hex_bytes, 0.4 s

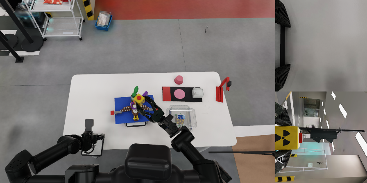R 15 996 451, -74 -23 63, 65 -2 76, 48. L -283 1283 320, 2 91 42, 100 0 -5, 81. Camera 1280, 0 89 45, 100 -1 0

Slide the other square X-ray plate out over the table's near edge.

7B27718698108717D2F4C800800800800800800274
